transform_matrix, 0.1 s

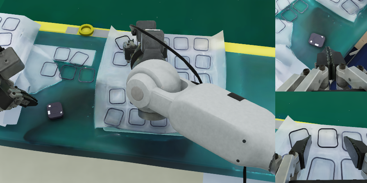R 853 -81 21, 84 -15 -53, -17 -99 1, 54. L 671 182 84, 24 -49 -84, -90 -44 1, 0. Camera 105 85 797, 61 -12 -78, -20 -98 0
right matrix: 0.519 -0.169 0.838 0.853 -0.085 -0.986 -0.147 -0.081 0.851 0.005 -0.526 0.021; gripper: 0.054
left matrix: 0.377 -0.896 0.236 0.671 -0.751 -0.445 -0.488 0.182 0.542 0.007 -0.840 0.084; gripper: 0.000

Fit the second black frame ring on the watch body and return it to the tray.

right matrix: 0.521 -0.170 0.837 0.855 -0.084 -0.985 -0.148 -0.082 0.850 0.006 -0.527 0.020; gripper: 0.042
left matrix: 0.376 -0.896 0.236 0.671 -0.751 -0.444 -0.489 0.182 0.542 0.007 -0.840 0.084
